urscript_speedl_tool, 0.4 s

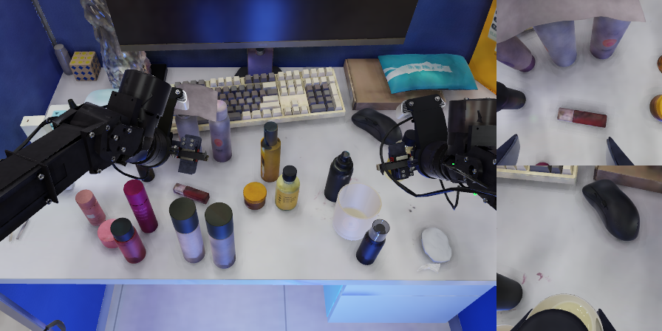R 275 573 457, -17 71 69, 97 0 24, 41. L -141 552 446, 13 81 56, 97 1 -23, 60. Camera 710, -1 80 60, 100 1 0

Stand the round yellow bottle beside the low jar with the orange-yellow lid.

speedl(in_tool([0.014, -0.036, -0.033, 0.07, 0.00, -0.06]), a=5) # right
rq_move(255) # right
speedl(in_tool([-0.001, 0.000, 0.003, 0.00, -0.01, 0.00]), a=5) # left
rq_move(80) # left
